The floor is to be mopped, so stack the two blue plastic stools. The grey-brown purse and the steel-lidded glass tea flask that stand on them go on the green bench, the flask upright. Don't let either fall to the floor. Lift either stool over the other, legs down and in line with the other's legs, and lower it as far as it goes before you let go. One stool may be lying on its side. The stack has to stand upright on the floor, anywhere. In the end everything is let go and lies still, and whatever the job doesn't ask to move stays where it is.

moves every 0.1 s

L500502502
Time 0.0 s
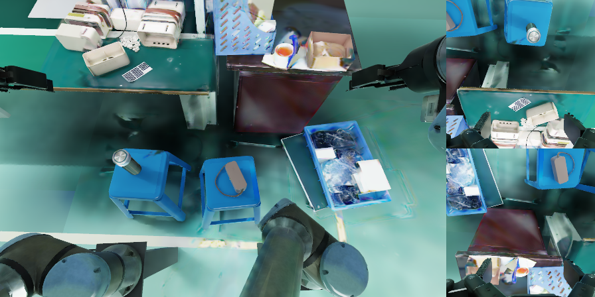C567 R581596330496589546400497495088 L401592324499587549400500498087

L501507509
L503515519
L504524529499500500500
L504533536
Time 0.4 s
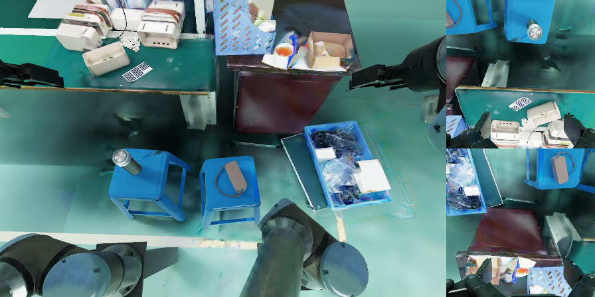C567 R581596330496589546400497495088 L402598332499588548400500497087

L504542542498500500500
L503551546497500501500
L501561548497499501500
L498570547497499501500
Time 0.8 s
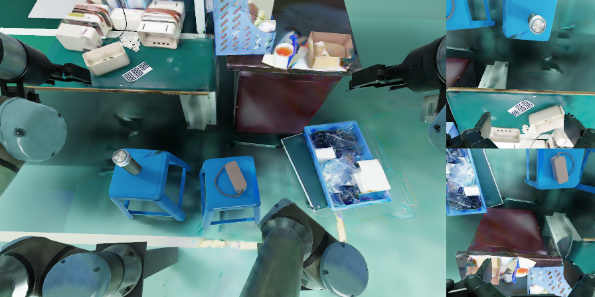C567 R581596330496589546400497495088 L403617348498589546400499497087

L495578544
L493584539497500500500
L490590531497500500500
L487594523496500500500
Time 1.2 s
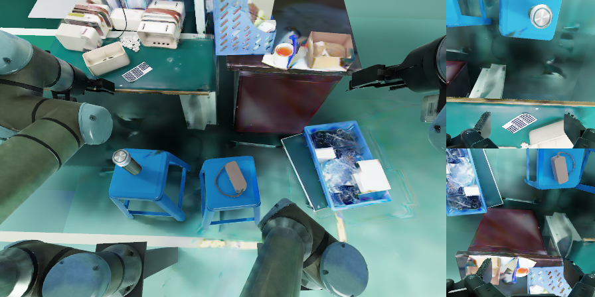C567 R581596330496589546400497495088 L400647362498590543400499497087

L484596514497500500500
L483596505497500500500
L482594496497499499500
L482589487497499499500
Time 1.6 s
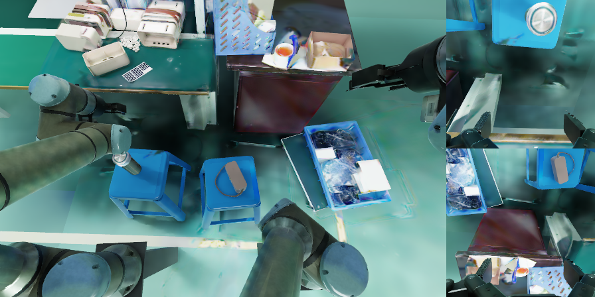C567 R581596330496589546400497495088 L394682364498592539400499496087

L482584480
L483577474497500500500
L484569470
L486561468497500500500
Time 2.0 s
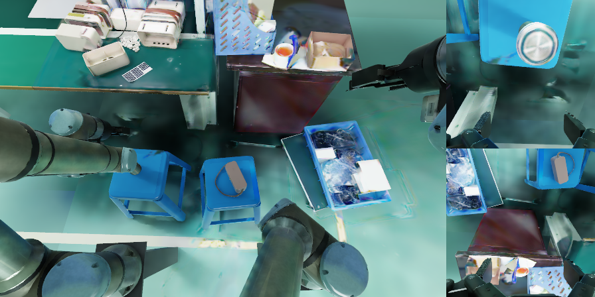C567 R581596330496589546400497495088 L388709354498593537400500496087

L488553467
L490544469498500499500
L491535471
L493527476
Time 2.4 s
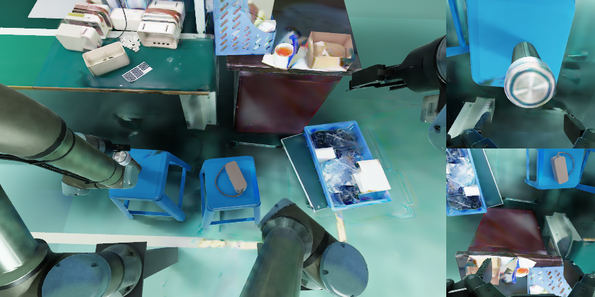C567 R581596330496589546400497495088 L385723345499594535400500496087

L495519481499500500500
L498511488
L499505495
L500502499
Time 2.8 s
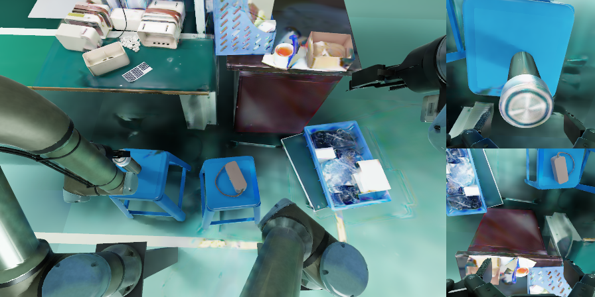C567 R581596330496589546400497495088 L383728340499594534400500496087

hold
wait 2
L500506501
L500512500
L500517500
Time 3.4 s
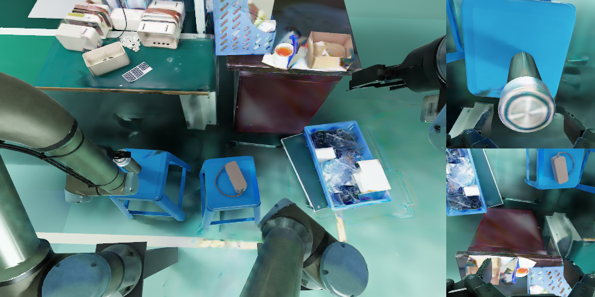C567 R581596330496589546400497495088 L384731340499594534400500496087

L500516500
L500516501
L501516501
L501517500
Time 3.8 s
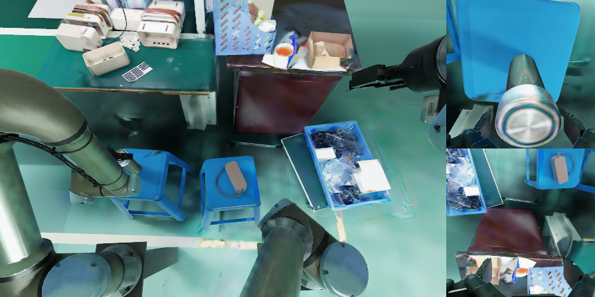C567 R581596330496589546400497495088 L384736340499594534400500496087

L501513500
L500507500500499500460
L500501501500499500460
L500500500500499500460
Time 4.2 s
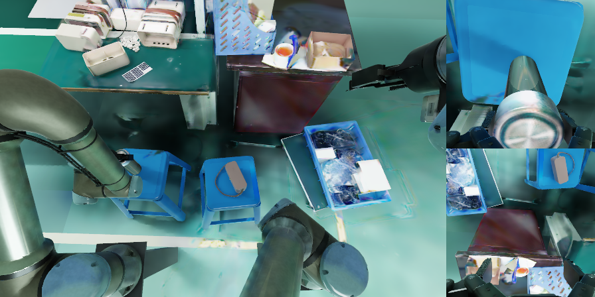C567 R581596330496589546400497495088 L384739340499594534400500495077

L500500500500500500460
L500500500500500500460
L500500500500500500460
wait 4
L500481501
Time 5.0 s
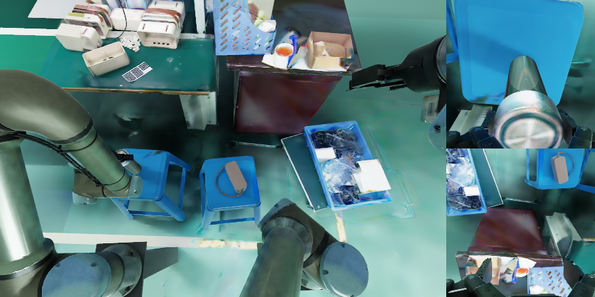C567 R581596330496589546400497495088 L384739340499594534400500495077

L500463502
L501442506
L502438508500501500490
L504435513
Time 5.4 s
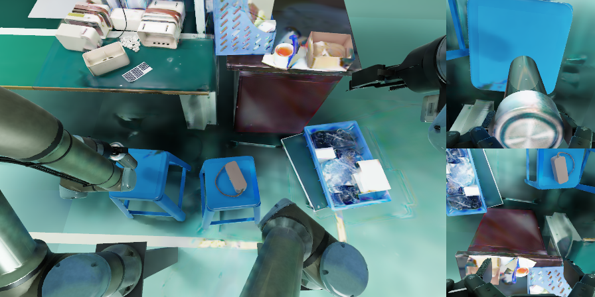C567 R581596330496589546400497495088 L384723341499594534400500495077

L504436516500502500490
L506438522
L506438526501502500490
L508441530501502500490
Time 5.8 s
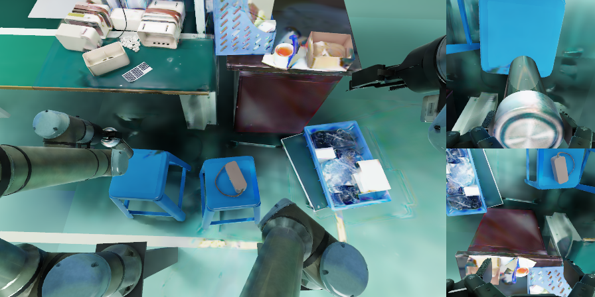C567 R581596330496589546400497495088 L386698349499594533400500497077

L508442532501503500490
L510444536500503500490
L511446539500503500490
L512448542501503500490
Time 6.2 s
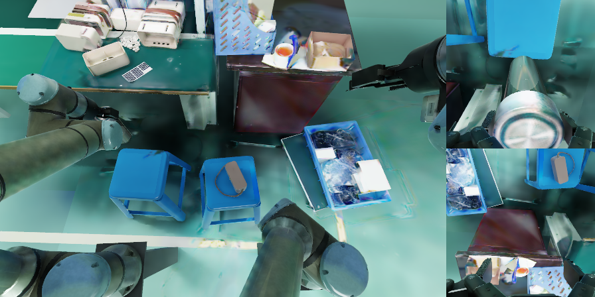C567 R581596330496589546400497495088 L390679362501594533400500500077

L512450543501503500490
L512452545
L512454547500503500490
L513457549
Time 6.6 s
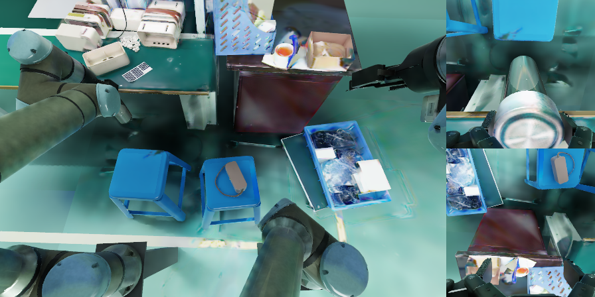C567 R581596330496589546400497495088 L393664376501594533400501503077

L513459550500503500490
L514462548501503500490
L512465546
L508478528
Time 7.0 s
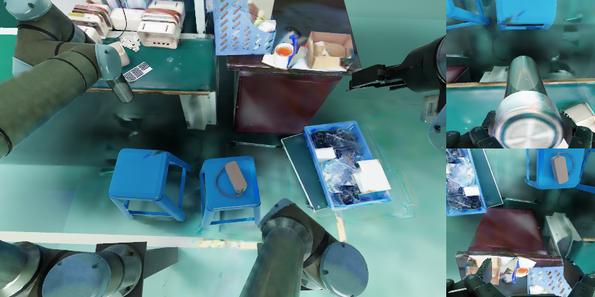C567 R581596330496589546400497495088 L398649395503594534400500507077

L503490513
hold
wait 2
L508500509500501500490
L527503531500503500490
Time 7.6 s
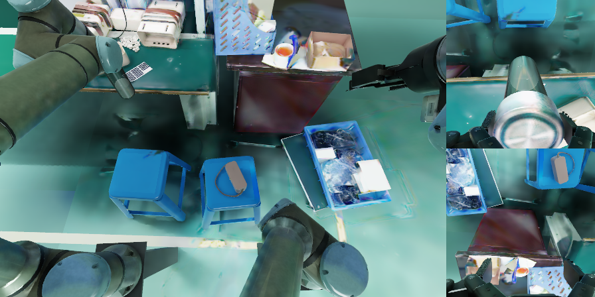C567 R581596330496589546400497495088 L400648398503594534400500508077

L553508558500505500490
L572514572500506500490
L574517566500506500490
L555514545500504500490
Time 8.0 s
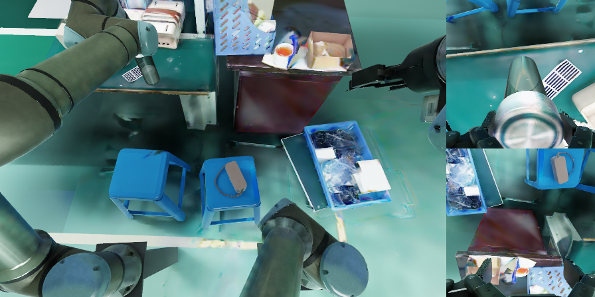C567 R581596330496589546400497495088 L424653421505594533401501515077

L527507521
L506501505
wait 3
L500500500
L500501500
L500502500
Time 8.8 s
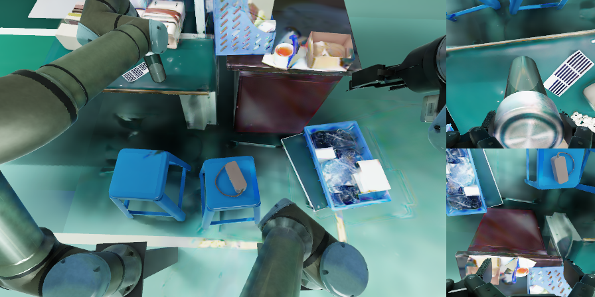C567 R581596330496589546400497495088 L428655424506594533401501515077

L500503501
L500503501
L500504500
L500504500
